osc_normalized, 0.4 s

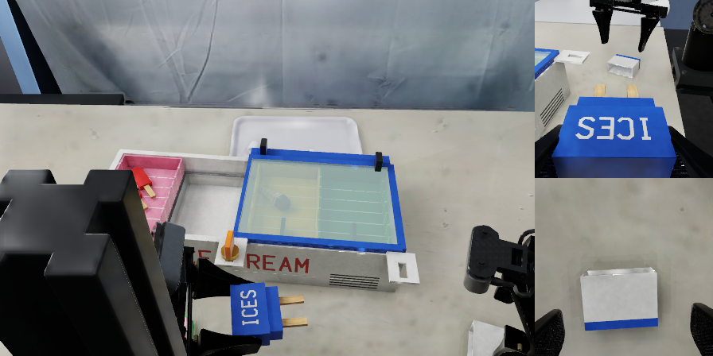R 168 -328 72, 8 15 -99, 95 -33 3, 83. L 136 -15 127, 13 -95 -27, -99 -13 -3, 63. Camera -157 -48 592, 75 2 -66, 3 -100 0

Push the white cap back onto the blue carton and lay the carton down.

[0.005, -0.010, -0.009, -0.010, -0.003, -0.003, -0.68, 0.000, 0.000, 0.000, 0.000, 0.000, 0.000, 0.54]
